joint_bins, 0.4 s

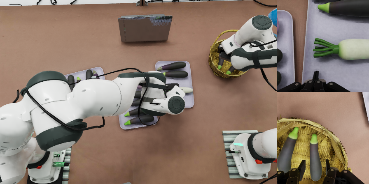R joints 4 3 5 -146 -17 158 -132, 485 -453 118, 15 -6 -99, 39 92 0, 45. L joints -69 39 -2 -103 33 143 -99, 259 -95 24, 34 1 -94, 0 -100 -1, 0. Camera -28 45 1025, 32 0 -95, -2 -100 0

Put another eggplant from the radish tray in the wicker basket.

135 125 143 136 133 110 178 130 128 128 128 126 129 130 127 0
